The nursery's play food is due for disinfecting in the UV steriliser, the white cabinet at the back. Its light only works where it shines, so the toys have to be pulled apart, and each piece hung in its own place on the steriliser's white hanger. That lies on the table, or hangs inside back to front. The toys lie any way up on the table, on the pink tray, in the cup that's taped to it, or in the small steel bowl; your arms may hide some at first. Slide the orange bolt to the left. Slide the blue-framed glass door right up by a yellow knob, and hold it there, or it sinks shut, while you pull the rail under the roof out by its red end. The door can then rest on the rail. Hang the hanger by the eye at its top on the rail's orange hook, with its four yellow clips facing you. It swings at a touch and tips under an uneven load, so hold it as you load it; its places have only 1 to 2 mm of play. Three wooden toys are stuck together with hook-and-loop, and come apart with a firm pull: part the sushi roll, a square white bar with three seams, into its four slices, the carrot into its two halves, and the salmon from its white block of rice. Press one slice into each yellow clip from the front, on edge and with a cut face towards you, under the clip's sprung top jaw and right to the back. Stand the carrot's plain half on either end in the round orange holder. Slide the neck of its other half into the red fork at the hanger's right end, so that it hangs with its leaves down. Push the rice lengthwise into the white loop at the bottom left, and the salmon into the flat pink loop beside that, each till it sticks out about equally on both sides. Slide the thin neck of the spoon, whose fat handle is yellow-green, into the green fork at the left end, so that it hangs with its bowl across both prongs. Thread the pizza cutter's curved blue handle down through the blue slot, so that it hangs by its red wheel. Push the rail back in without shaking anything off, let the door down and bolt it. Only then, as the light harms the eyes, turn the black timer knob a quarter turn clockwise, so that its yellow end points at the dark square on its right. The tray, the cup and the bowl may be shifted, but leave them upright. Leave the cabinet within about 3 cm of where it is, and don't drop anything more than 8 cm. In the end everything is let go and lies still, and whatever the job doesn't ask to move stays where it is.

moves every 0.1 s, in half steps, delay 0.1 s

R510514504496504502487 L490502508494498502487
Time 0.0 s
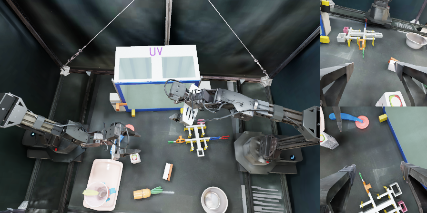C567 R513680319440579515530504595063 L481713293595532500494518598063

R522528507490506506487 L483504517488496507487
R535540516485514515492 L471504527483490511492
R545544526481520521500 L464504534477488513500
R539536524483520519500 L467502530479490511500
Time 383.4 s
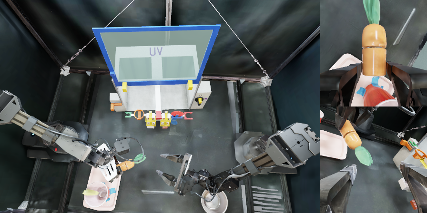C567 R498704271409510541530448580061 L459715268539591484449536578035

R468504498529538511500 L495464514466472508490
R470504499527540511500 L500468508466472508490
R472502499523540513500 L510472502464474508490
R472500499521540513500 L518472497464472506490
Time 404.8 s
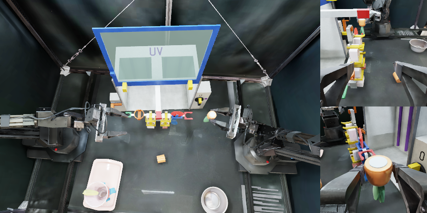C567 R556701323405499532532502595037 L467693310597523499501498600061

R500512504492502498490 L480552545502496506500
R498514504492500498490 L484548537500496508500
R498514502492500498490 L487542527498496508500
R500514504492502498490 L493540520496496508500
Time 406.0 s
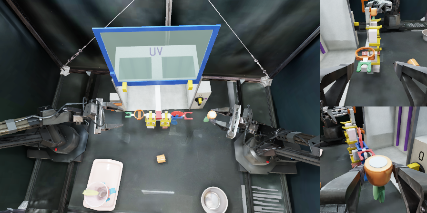C567 R556701323405499532532501595037 L462703321597526503498494600061

R498514504492500498490 L500522504494498506500
R498514504492502500490 L500520504492498506500
R500512506492502500490 L502518504494498504500
R500514504492502498490 L502518504494498504500
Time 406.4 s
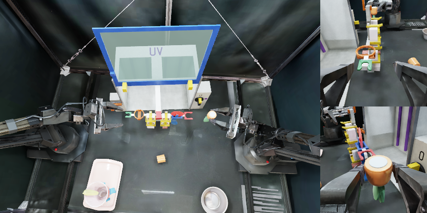C567 R556701323405498532532502595037 L462703321597526503498494600061

R500514502492500498490 L502518504494498504500
R498514502492500498490 L502520504494500506500
R500514504492500498490 L502520502494500506500
R500514504492502498490 L502520504494500506500
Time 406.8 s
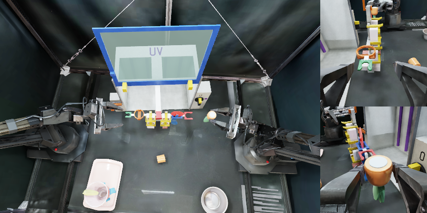C567 R556701322405499531531501595037 L462703321596526503498494600061

R500512506492502498490 L502518506494498504500
R500512506492502500490 L502516506494498504500
R498514504490502498490 L502516506492496504500
R498514504492502498490 L502516506494496504500
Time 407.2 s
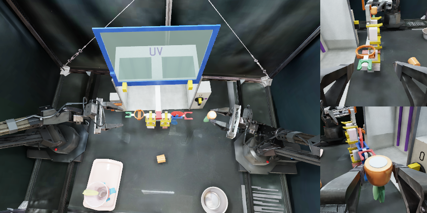C567 R556701323405498532532502595037 L462703321596526503498494600061

R498514504492500498490 L502516504494498504500
R500512502492500500490 L502518502494500506500
R500514502492500498490 L502516502494500504500
R500512506492502498490 L502516502494500504500
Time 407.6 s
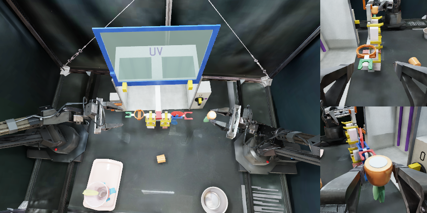C567 R556701323405498532532502595037 L462704321596526503498494600061

R500514506492502498490 L502514504494498504500
R500514506492502498490 L502516506494498504500
R500512504492502500490 L502516506494498504500
R500512506492502500490 L502514506494498504500
R500514504492502498490 L502516506494498504500
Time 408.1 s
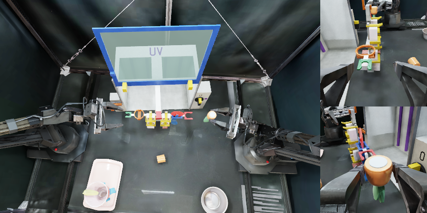C567 R556701323405498532532502595037 L462703321596526503498494600061

R500516504492502498490 L502516506494498504500
R500516504492502498490 L502518506494498504500
R500516504492502498490 L502516506494498504500
R500516504492500498490 L502518504494498504500
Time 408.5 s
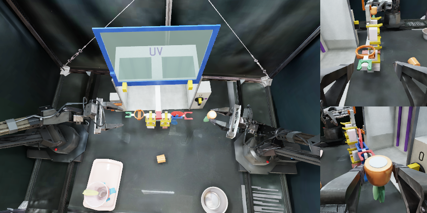C567 R556701323405498532532502595037 L462703321597526503498494600061

R500514502492500498490 L500518506494498504500
R500514504492502498490 L502518506494498506500
R498514504492502498490 L500518504494498506500
R500514504492502498490 L502518506492498506500
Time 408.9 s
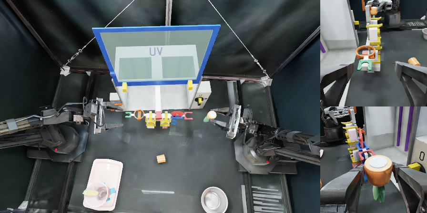C567 R556701323405498533533502595037 L462704321596526503498494600061

R498514502494500498490 L502516504494498504500
R498514502492500498490 L502516506494498504500
R498514502492500498490 L502514504494498504500
R500514502492500498490 L502514504494498504500
